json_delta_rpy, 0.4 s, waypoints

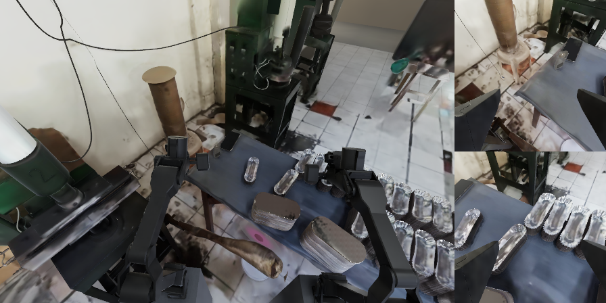R 352 -265 283, 78 -1 -63, -2 -100 -1, 86. L 369 263 298, 80 11 -59, 13 -99 -1, 81. Camera -128 68 871, 69 4 -72, 6 -100 -1

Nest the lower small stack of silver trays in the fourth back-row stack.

{"right": {"position": {"x": 0.0, "y": 0.0, "z": 0.1}, "rotation": {"roll": 0.0, "pitch": -0.1, "yaw": 0.0}}, "left": {"position": {"x": -21.2, "y": 44.6, "z": 33.8}, "rotation": {"roll": -0.3, "pitch": 0.4, "yaw": 3.0}, "grip": 1.00}}
